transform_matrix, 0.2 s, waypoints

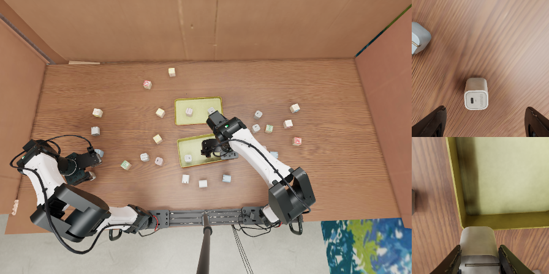R 257 -95 102, -1 -5 -100, 100 7 -2, 29. L 193 472 99, -1 -4 -100, -86 -51 3, 59. Camera 65 1 932, 29 -1 -96, -4 -100 0
right matrix: -0.070 0.997 -0.014 0.257 0.996 0.069 -0.052 -0.095 -0.051 -0.017 -0.999 0.102; gripper: 0.029
left matrix: 0.512 -0.859 -0.010 0.193 -0.859 -0.511 -0.041 0.472 0.030 0.029 -0.999 0.099; gripper: 0.059

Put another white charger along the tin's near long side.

right matrix: -0.114 0.993 -0.008 0.266 0.993 0.114 -0.016 -0.084 -0.015 -0.009 -1.000 0.096; gripper: 0.019
left matrix: 0.501 -0.865 0.007 0.188 -0.865 -0.501 -0.008 0.493 0.011 -0.002 -1.000 0.096; gripper: 0.060
